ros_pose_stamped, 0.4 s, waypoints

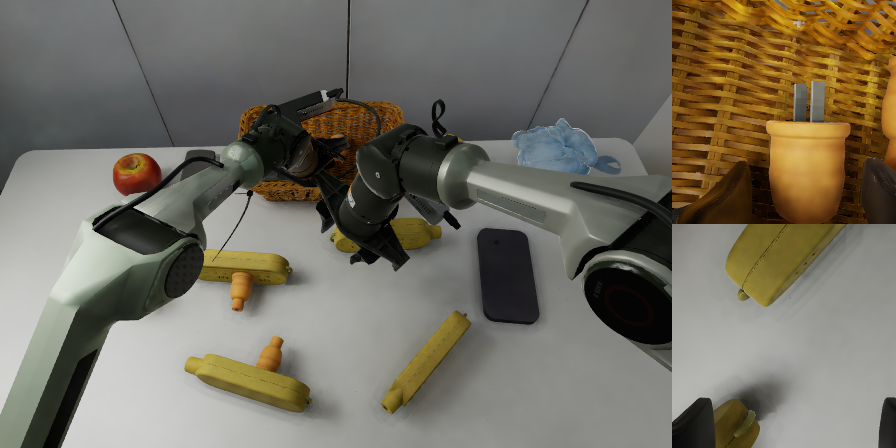R 366 -14 112, 18 20 -96, -68 -68 -27, 56. L 565 46 36, 50 -12 -86, 23 -94 26, 47. Camera 9 3 687, 55 0 -83, 0 -100 0
right_pose: {position: {x: 0.3658, y: -0.0143, z: 0.1115}, orientation: {x: -0.915, y: 0.380, z: -0.042, w: 0.129}}
right_gripper: {position: 0.0557}
left_pose: {position: {x: 0.5652, y: 0.0461, z: 0.0362}, orientation: {x: 0.952, y: 0.145, z: 0.249, w: 0.101}}
left_gripper: {position: 0.0469}

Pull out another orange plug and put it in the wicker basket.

right_pose: {position: {x: 0.3502, y: 0.0385, z: 0.1107}, orientation: {x: -0.948, y: 0.273, z: -0.112, w: 0.123}}
right_gripper: {position: 0.0563}
left_pose: {position: {x: 0.5343, y: 0.0898, z: 0.1089}, orientation: {x: 0.931, y: 0.282, z: 0.184, w: 0.142}}
left_gripper: {position: 0.0477}
